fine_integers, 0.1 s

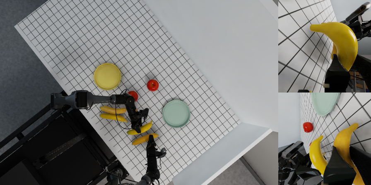R 316 -244 77, 52 65 -55, -41 -37 -83, 35. L 297 -155 107, -25 -85 -47, -46 -32 83, 41. Camera 403 -13 1368, 2 3 -100, 79 -62 0
31641,-24418,7675,-20145,8110,-3343,3470,29683,-15502,10692,19535,-6557,484,4131

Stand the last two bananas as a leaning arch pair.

31632,-24414,7670,-20145,8112,-3340,2012,29303,-16207,9859,19299,-6303,273,2360
